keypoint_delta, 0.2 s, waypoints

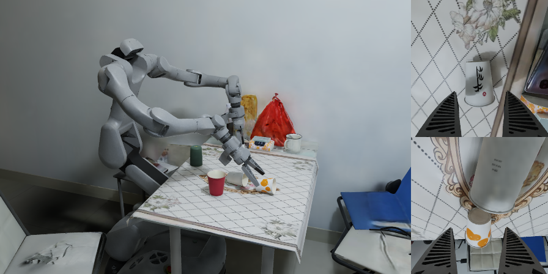R 258 802 1621, 66 72 -22, 34 -3 94, 109. L 213 805 2056, 18 98 -3, 20 0 98, 102. Camera 868, 0 34 94, 100 0 0

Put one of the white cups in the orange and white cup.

R522522495494500493500502501 L515517495493502506498501496
